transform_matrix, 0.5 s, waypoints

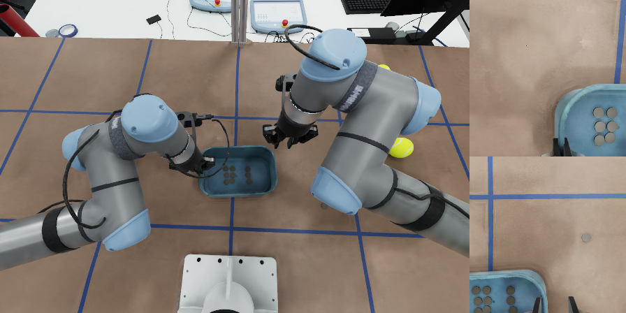R 437 -146 133, 0 0 -100, 2 -100 0, 35. L 372 99 68, 1 -11 -99, 7 -99 11, 7. Camera 199 -14 647, 36 1 -93, 3 -100 0
right matrix: 1.000 0.016 -0.004 0.437 0.016 -1.000 -0.004 -0.146 -0.004 0.004 -1.000 0.133; gripper: 0.035
left matrix: 0.998 0.068 0.012 0.372 0.069 -0.992 -0.106 0.099 0.004 0.107 -0.994 0.068; gripper: 0.007

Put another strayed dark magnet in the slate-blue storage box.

right matrix: 1.000 0.007 -0.004 0.567 0.007 -1.000 -0.024 -0.312 -0.004 0.024 -1.000 0.068
left matrix: 0.998 0.068 0.011 0.372 0.068 -0.992 -0.106 0.099 0.004 0.106 -0.994 0.068; gripper: 0.000
